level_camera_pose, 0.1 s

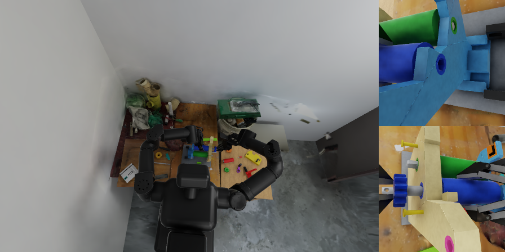R 264 1276 463, -53 84 -12, 8 20 98, 12. L 132 1277 479, 36 91 -20, 11 17 98, 44. Camera 1424, 2 88 47, 100 -2 0
R566819366447584488508520598012 L533819370536591480511517598044

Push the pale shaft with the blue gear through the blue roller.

R564819366447584488508520598012 L533819370536591480511517598027
